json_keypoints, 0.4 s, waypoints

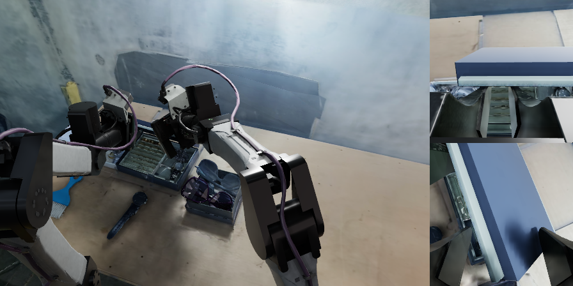R 427 222 126, 32 78 -54, 92 -38 0, 87. L 413 345 126, 95 -2 -32, -3 -100 -5, 22. Camera -85 -79 717, 65 24 -72, 34 -94 0
{"right": {"points": [388.5, 128.8, 190.1, 377.9, 242.6, 125.3, 476.8, 201.8, 125.8]}, "left": {"points": [299.5, 346.8, 163.9, 412.6, 324.1, 124.8, 414.0, 366.0, 126.9]}}

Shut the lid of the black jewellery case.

{"right": {"points": [388.4, 126.2, 187.8, 376.6, 239.8, 122.9, 475.6, 199.3, 122.2]}, "left": {"points": [294.3, 346.0, 144.9, 403.7, 320.0, 98.3, 405.6, 361.6, 98.0]}}
